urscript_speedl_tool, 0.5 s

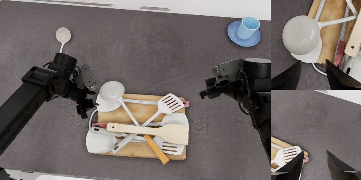R 252 629 338, -25 71 66, 94 1 34, 41. L -130 732 311, 47 87 14, 28 0 -96, 43. Camera 854, 2 90 43, 100 -2 0

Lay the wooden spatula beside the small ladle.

speedl(in_tool([0.000, 0.000, 0.000, 0.00, 0.00, 0.00]), a=5) # right
rq_move(140) # right
speedl(in_tool([0.048, 0.100, 0.007, -0.24, -0.03, 0.37]), a=5) # left
rq_move(128) # left
